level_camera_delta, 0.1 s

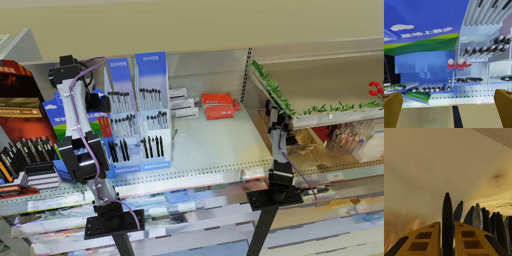R 557 973 1100, 69 73 -4, 29 -32 -90, 9. L -367 555 732, -7 87 49, 99 0 15, 93. Camera 1004, 0 66 76, 100 0 0

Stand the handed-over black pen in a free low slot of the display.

R497493499495497494495 L500500500
